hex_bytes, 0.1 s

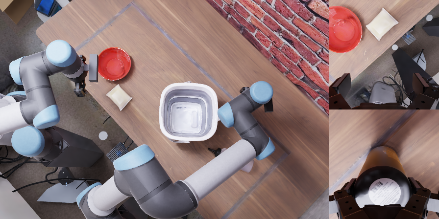R 326 1320 250, 1 100 0, 3 0 -100, 71. L -301 1161 324, 0 100 -2, 1 -2 -100, 85. Camera 1465, 0 98 18, 100 0 0

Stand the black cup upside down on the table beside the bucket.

800800800800800800930800800800800800800002
